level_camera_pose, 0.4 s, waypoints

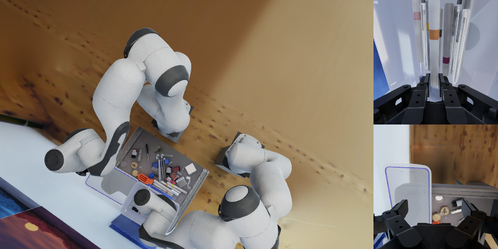R -420 1034 -3, 0 100 0, 50 0 87, 85. L -153 1195 -283, 7 91 -42, 45 35 82, 13. Camera 1259, 0 99 16, 100 0 0
R395758249500600500550500587085 L462799179507591458545535582013

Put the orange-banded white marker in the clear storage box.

L458800176507589454543539581000
